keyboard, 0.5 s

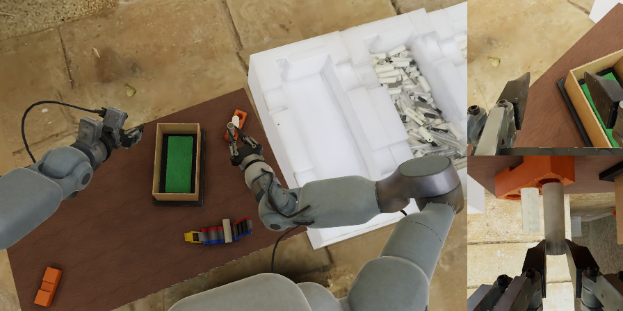R -4 1189 456, -39 36 85, -91 0 -41, 19. L -259 1095 442, 28 71 65, 92 -1 -40, 52. Camera 1447, 0 95 30, 100 0 0

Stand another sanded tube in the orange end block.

R> d1 f9 w1 x19 L> x1
